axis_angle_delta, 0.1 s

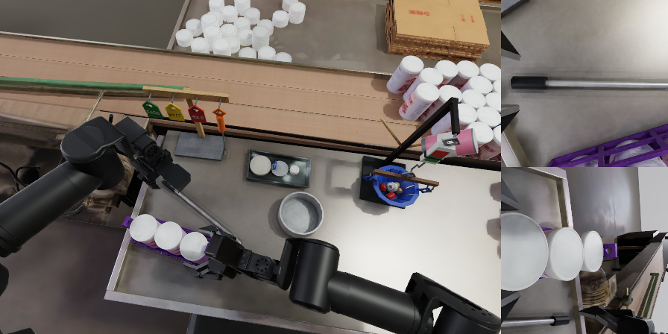R 246 189 86, 16 88 -44, 98 -19 -1, 78. L 425 324 69, 1 1 -100, -87 50 0, 45. Camera 156 37 785, 42 6 -90, 14 -99 0

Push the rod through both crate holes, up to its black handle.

right position: 0.2 0.2 3.7; rotation: 0.75 -0.65 0.08 0.7; gripper: 7.8
left position: 0.0 0.0 -2.7; rotation: -0.98 0.20 -0.07 0.5; gripper: 4.5
